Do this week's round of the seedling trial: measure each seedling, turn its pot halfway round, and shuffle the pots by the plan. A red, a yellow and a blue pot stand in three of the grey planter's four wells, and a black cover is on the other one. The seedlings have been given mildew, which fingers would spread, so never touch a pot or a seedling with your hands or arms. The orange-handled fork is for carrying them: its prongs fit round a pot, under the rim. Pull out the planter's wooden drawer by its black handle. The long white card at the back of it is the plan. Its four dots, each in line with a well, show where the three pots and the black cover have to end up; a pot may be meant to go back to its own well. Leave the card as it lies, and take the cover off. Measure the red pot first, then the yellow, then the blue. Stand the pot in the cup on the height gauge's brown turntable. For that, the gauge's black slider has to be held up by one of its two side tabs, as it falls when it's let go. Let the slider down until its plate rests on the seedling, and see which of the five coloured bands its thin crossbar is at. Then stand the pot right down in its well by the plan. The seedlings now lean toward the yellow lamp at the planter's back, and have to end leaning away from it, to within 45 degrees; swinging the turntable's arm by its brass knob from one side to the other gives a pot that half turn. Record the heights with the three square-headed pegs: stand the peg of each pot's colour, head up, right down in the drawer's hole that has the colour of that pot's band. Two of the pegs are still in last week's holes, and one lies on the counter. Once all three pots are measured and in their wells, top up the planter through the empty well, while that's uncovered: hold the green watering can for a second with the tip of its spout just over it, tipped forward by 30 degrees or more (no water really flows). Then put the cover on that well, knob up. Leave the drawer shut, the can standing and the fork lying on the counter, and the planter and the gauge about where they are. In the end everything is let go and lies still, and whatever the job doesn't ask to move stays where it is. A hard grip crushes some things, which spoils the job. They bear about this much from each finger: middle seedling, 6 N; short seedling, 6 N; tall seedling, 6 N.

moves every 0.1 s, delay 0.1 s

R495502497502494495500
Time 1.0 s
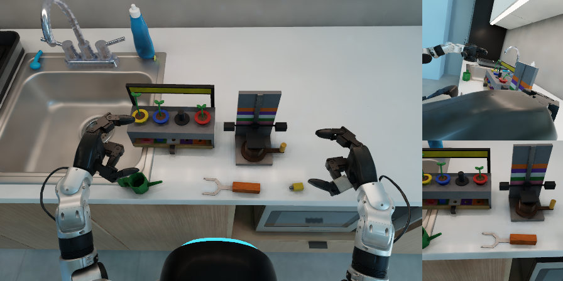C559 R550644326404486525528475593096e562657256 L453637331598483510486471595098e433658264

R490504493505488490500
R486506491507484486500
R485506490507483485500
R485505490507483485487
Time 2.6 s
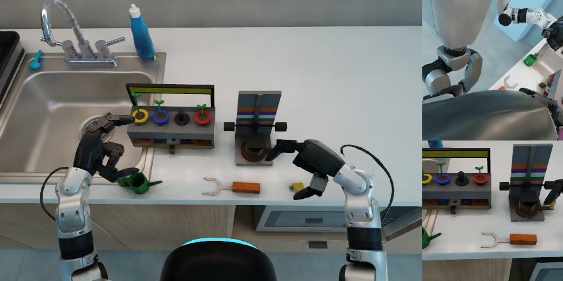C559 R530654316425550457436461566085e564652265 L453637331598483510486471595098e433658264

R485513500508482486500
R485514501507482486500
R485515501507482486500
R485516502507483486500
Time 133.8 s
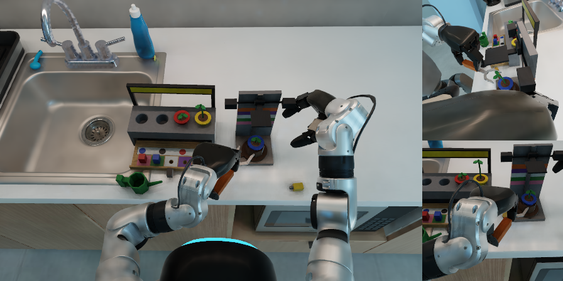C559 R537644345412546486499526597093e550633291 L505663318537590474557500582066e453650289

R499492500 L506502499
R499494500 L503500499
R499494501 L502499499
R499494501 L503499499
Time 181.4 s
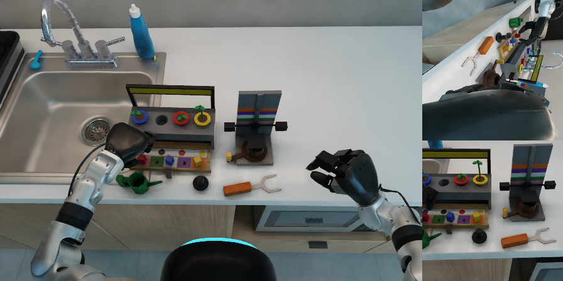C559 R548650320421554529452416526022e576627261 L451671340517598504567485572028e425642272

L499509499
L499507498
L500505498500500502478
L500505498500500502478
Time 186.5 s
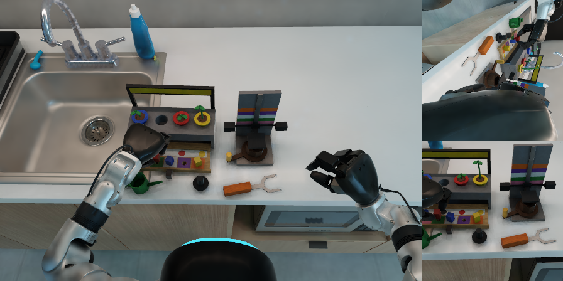C559 R548650320421554529452416526022e576627261 L460670340515599506567485572021e428645274

L499511498
L499511497
L499511496496500500490
L499511495496500501490
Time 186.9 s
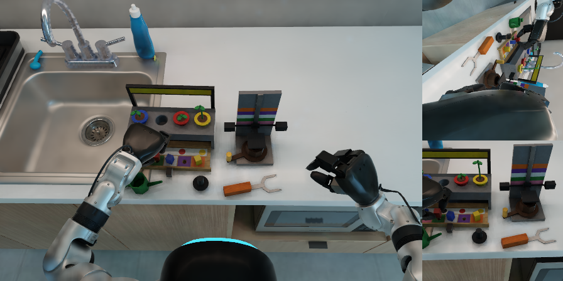C559 R548650320421554529452416526022e576627261 L460670340516598508567483572021e428646274

L499511494495500501490
L499511494495500501490
L499511494495500501490
L499510494496500501490
L500509495496500501490
L500509495496500501490
L499510495496500501490
L500509495496500501490
L499509495496500501490
L499510495496500501490
L500509495496500501490
L499509495496500501490
L499509495496500501490
L499501495496500500490
L499493495496500500490
L499493495497500500490
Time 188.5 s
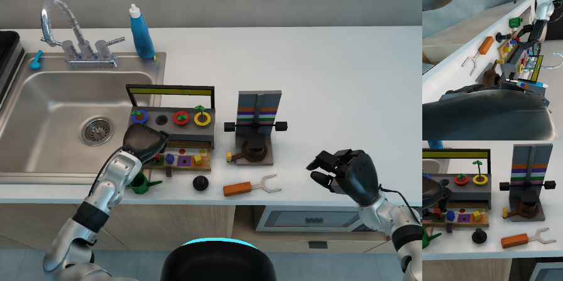C559 R548650320421554529452416526023e576627261 L460670340515599505568486572021e428645274

L500494498
L502493501
L501493502
L501494502
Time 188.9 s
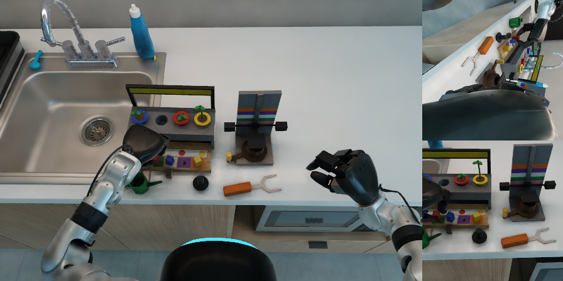C559 R548650320421554529452416526023e576627261 L460670338514599502567489573021e428645274

L501494502
L501495502
L501497502
L500498501
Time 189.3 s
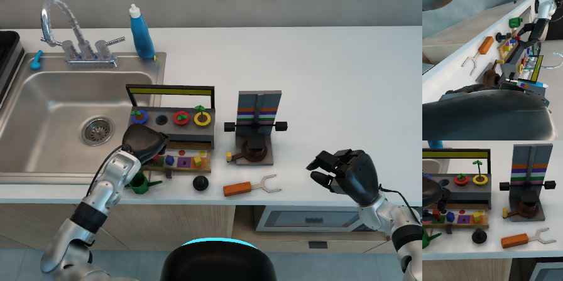C559 R548650320421554529452416526023e576627261 L460669339515599504567487573021e427645274

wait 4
L500500501
L500502501
L500503501
L500503501
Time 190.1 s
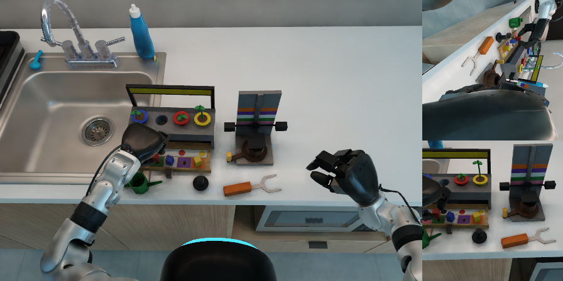C559 R548650320421554529452416526023e576627261 L460669339516599505567486573021e427645274

L501503500
L501503500
L501504499
L500505499
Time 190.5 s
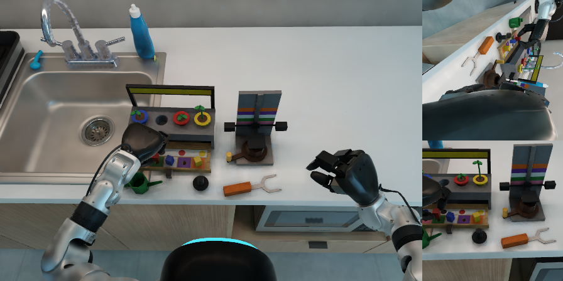C559 R548650320421554529452416526023e576627261 L460669339516599505567486573021e428645274

L500505499
L500506499
L500508499
L499509499
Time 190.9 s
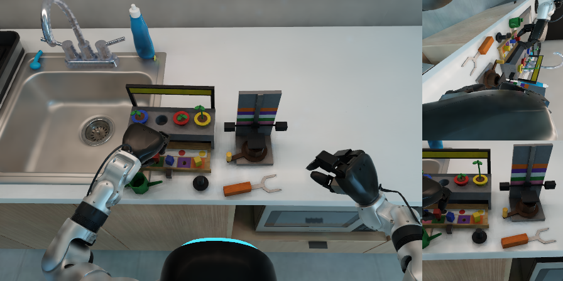C559 R548650320421554529452416526023e576627261 L460670340517598505567485573021e428645274

L498509499
L499511498
L499511497497500502490
L499511496497500502490
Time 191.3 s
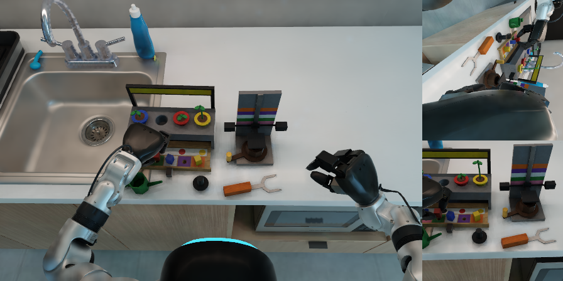C559 R548650320421554529452416526023e576627261 L460670341517598507567483572021e428645274

L498511495496500502490
L499510495496500502490
L499510495496500502490
L498510495496500502490
L499510495496500502490
L499509495496500502490
L498509496497500502490
L499509495496500501490
L498509495496500501490
L498509496496499501490
L498509496496499501490
L498509496496499501490
L499509495496500501490
L499509495496500501490
L498501495496500501490
L498493496496499501490
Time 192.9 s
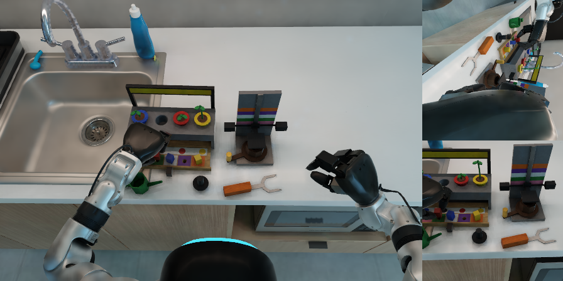C559 R548650320421554529452416526023e576627261 L460670341516598507567484572021e428645274

L498493496497500501490
L500492500
L501492502502500498490
L501493502
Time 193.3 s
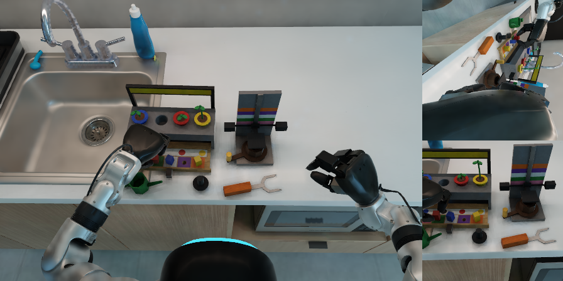C559 R548650320421554529452416526023e576627261 L460670339513599502567489573021e428645274

L501493502
L501493503503500498490
L501494502
L501496502
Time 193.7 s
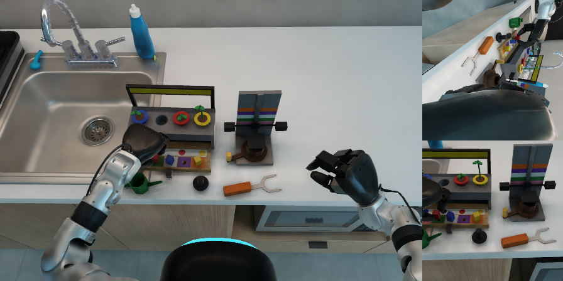C559 R548650320421554529452416526023e576627261 L460669339515599504567487573021e428645274

L500498501
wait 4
L500501501
L500502502
L500502503
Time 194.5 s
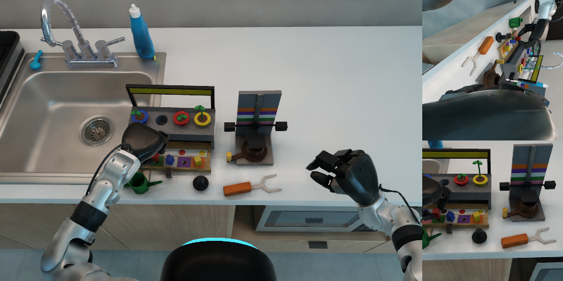C559 R548650320421554529452416526023e576627261 L460669340516599504567486573021e428645274

L501503503500501501490
L501503501
L502502500
L502503499
